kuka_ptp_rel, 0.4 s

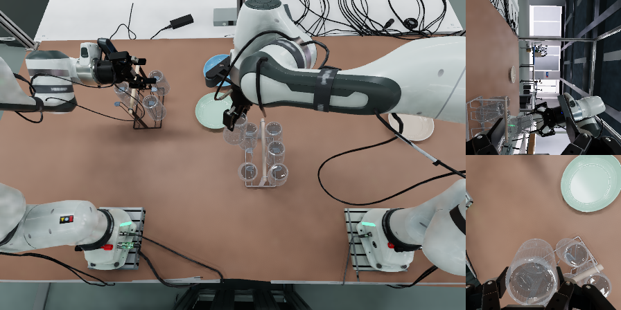R joints 50 15 5 -97 13 113 -3, 319 30 302, -20 15 -97, 77 -58 -25, 68. L joints 10 11 0 -130 -82 83 50, 490 313 345, -1 -100 0, 1 0 100, 89. Camera -10 29 936, 32 2 -95, 0 -100 -2

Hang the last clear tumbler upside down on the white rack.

R: PTP_REL {A1 3.19, A2 -2.83, A3 0.12, A4 -5.20, A5 -7.10, A6 2.92, A7 4.13}
R: GRIP(28.6)
L: PTP_REL {A1 0.00, A2 -0.05, A3 0.01, A4 -0.05, A5 0.01, A6 0.00, A7 0.02}
L: GRIP(89.0)
